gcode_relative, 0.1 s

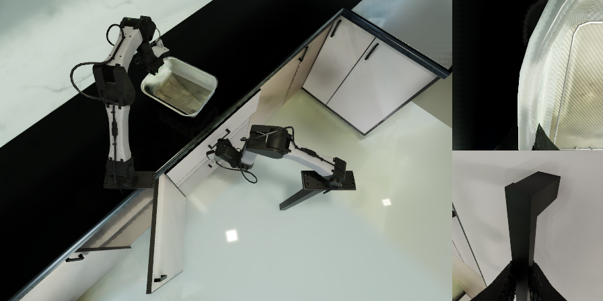R 240 43 252, 76 38 -53, 39 39 83, 13. L 465 329 487, -1 -3 -100, -56 -83 3, 3. Camera -234 20 1358, 36 0 -93, 0 -100 0

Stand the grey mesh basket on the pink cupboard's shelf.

T1 G91 G1 X0.1 Y-0.5 Z-0.4 A0.0 B0.0 C0.0 S0.0
T2 G91 G1 X0.0 Y0.0 Z0.0 A0.0 B0.0 C0.0 S0.0
